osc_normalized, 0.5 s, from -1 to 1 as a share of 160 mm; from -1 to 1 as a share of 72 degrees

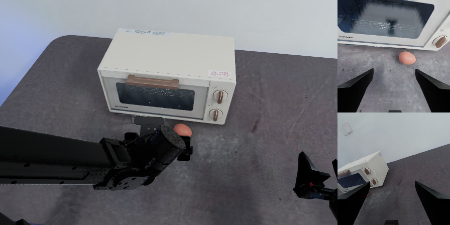R 229 -270 180, 98 18 -13, 12 -92 -37, 88. L 308 63 82, 80 -7 -59, -2 -99 10, 84. Camera -39 1 611, 64 8 -77, 12 -99 0

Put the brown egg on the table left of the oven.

[0.000, 0.000, 0.000, 0.000, 0.000, 0.000, -1.00, 0.106, -0.237, -0.075, 0.072, 0.040, 0.000, -0.88]
